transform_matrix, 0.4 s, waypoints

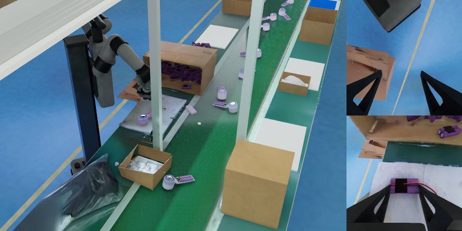R 340 -67 20, 47 54 -70, 75 -66 0, 66. L 111 421 7, 0 1 -100, -82 57 0, 89. Base. Camera -435 -2118 1449, 33 74 -58, 91 -40 0
right matrix: 0.464 0.749 0.473 0.340 0.522 -0.663 0.537 -0.067 0.716 -0.003 -0.698 0.020; gripper: 0.066
left matrix: -0.573 -0.820 0.002 0.111 -0.820 0.573 0.008 0.421 -0.008 0.003 -1.000 0.007; gripper: 0.089
base: 0.000 0.000 0.000

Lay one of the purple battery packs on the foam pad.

right matrix: 0.461 0.753 0.470 0.339 0.524 -0.658 0.541 -0.066 0.716 -0.003 -0.698 0.021; gripper: 0.056
left matrix: -0.574 -0.819 0.002 0.111 -0.819 0.574 0.008 0.421 -0.008 0.003 -1.000 0.007
base: 0.000 0.000 -0.001
